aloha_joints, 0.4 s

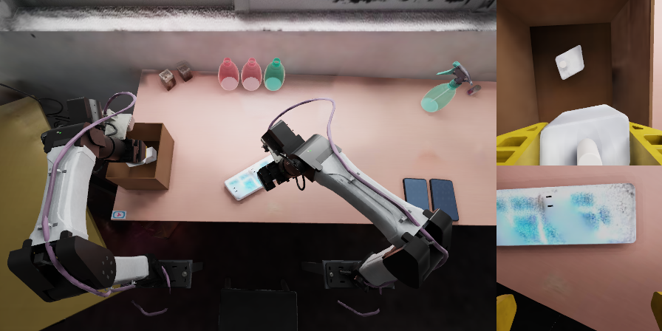R joints 42 102 89 -64 3 11, 288 -64 158, 20 11 -97, 51 -86 1, 93. L joints 14 90 79 -62 7 15, 337 375 177, 31 -4 -95, -4 -100 3, 48. Camera 51 36 852, 34 -1 -94, 0 -100 1
[0.243, 1.578, 1.380, -1.075, 0.119, 0.257, 0.51, 0.731, 1.775, 1.545, -1.113, 0.054, 0.184, 0.99]

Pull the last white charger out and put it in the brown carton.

[0.241, 1.671, 1.152, -0.824, 0.050, 0.228, 0.06, 0.731, 1.775, 1.545, -1.113, 0.054, 0.184, 1.00]
